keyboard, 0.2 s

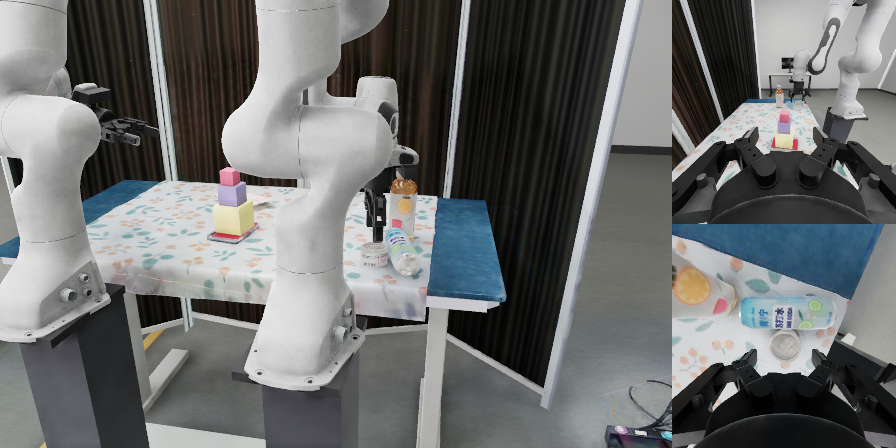R 83 442 1075, 1 100 0, 10 0 -100, 85. L -468 273 1285, 95 23 -19, -19 0 -98, 85. Camera 519, 0 37 93, 100 0 0

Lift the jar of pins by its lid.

R> f1
